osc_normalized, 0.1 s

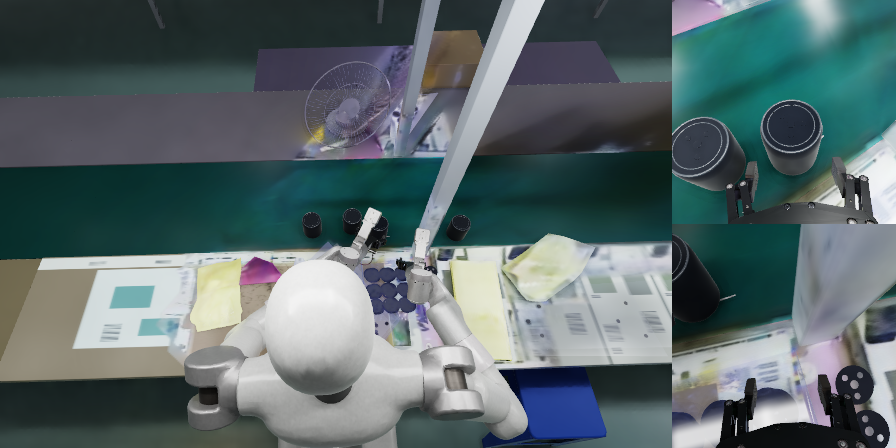R 431 -264 66, 63 -10 -77, -16 -99 0, 58. L 530 -139 89, 71 -39 -59, -48 -88 1, 70. Camera -93 -13 1235, 50 0 -86, -1 -100 -1

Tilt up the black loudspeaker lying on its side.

[0.000, 0.000, 0.000, 0.000, 0.000, 0.000, -0.66, 0.063, -0.036, -0.055, 0.000, 0.000, 0.000, -1.00]
